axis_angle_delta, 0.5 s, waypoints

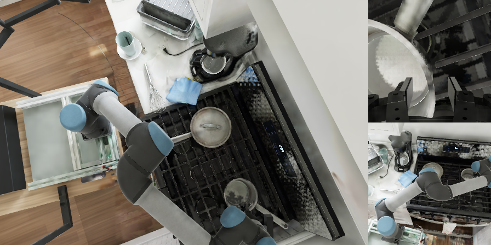R 616 -588 105, 4 15 -99, -24 -96 -15, 40. Camera 427 -270 1092, 4 15 -99, 97 -25 0

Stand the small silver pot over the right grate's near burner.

position: -0.1 -0.1 -0.1; rotation: 0.93 0.35 0.08 0.3; gripper: 0.0
